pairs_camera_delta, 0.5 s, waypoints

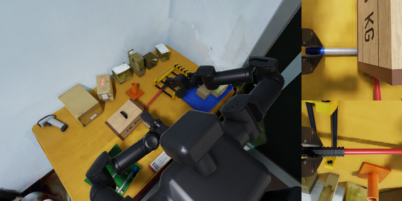R 118 -121 1177, -53 1 85, -65 -65 -40, 22. L 17 186 1058, -14 28 95, 69 -66 30, 16. Camera 1002, 0 -56 -83

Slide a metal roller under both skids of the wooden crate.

R: position x=+9 y=+8 z=+8 rotation rx=-1.2 ry=+1.5 rz=-0.4 grip=-22 | L: position x=-29 y=-15 z=+12 rotation rx=-3.0 ry=-2.9 rz=+1.8 grip=-16
